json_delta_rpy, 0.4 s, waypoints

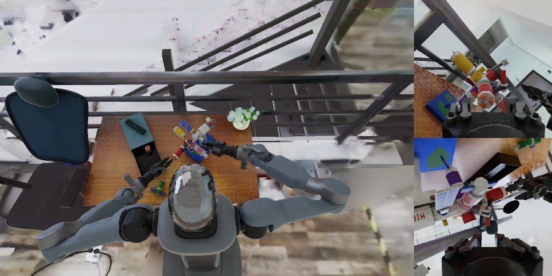R 413 -25 247, 34 92 -20, -86 39 34, 22. L 374 157 164, 68 -74 2, -53 -47 70, 55. Camera -157 -35 1370, 48 -1 -88, -2 -100 0

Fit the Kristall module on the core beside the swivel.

{"right": {"position": {"x": 0.2, "y": -0.1, "z": 0.1}, "grip": 0.22}, "left": {"position": {"x": 27.3, "y": -35.5, "z": -8.5}, "rotation": {"roll": -2.9, "pitch": -2.3, "yaw": 5.5}, "grip": 0.54}}
